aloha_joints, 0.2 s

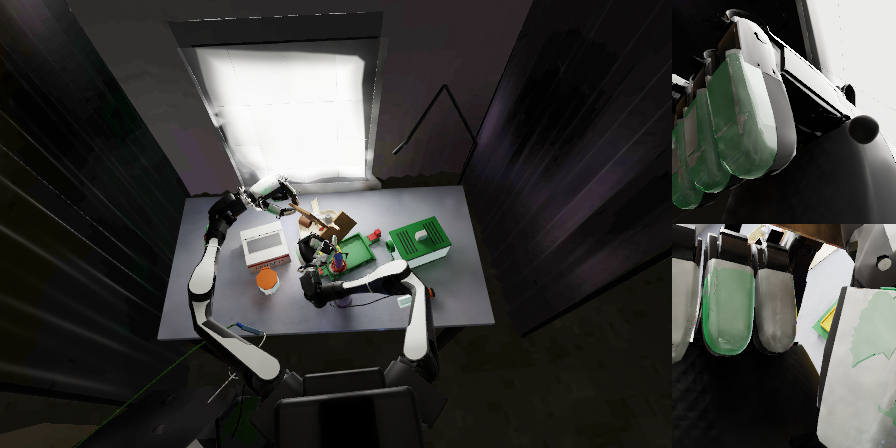R joints -32 -113 79 77 72 113, 488 -4 146, 46 -79 -40, -76 -59 29, 7, tips 47 88 66, 47 55 69, 23 73 8, 36 71 -7, 49 71 -22. L joints 18 -74 115 -124 62 139, 531 109 292, -48 -84 -26, 76 -54 37, 7, tips 29 -89 73, 28 -54 75, 18 -73 13, 35 -70 1, 50 -70 -13. Camera -133 8 1280, 51 -2 -86, -9 -100 -2
[0.316, -1.286, 2.015, -2.159, 1.090, 2.427, 0.07, 0.029, -0.089, 0.073, 0.028, -0.054, 0.075, 0.018, -0.073, 0.013, 0.035, -0.070, 0.001, 0.050, -0.070, -0.013, -0.562, -1.980, 1.375, 1.343, 1.252, 1.971, 0.07, 0.047, 0.088, 0.066, 0.047, 0.055, 0.069, 0.023, 0.073, 0.008, 0.036, 0.071, -0.007, 0.049, 0.071, -0.022]

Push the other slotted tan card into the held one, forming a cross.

[0.254, -1.349, 2.081, -2.107, 1.152, 2.459, 0.00, 0.029, -0.090, 0.073, 0.028, -0.054, 0.075, 0.018, -0.073, 0.013, 0.035, -0.070, 0.001, 0.050, -0.070, -0.013, -0.562, -1.980, 1.375, 1.343, 1.252, 1.971, 0.00, 0.047, 0.088, 0.066, 0.047, 0.055, 0.069, 0.023, 0.073, 0.008, 0.036, 0.071, -0.007, 0.049, 0.071, -0.022]
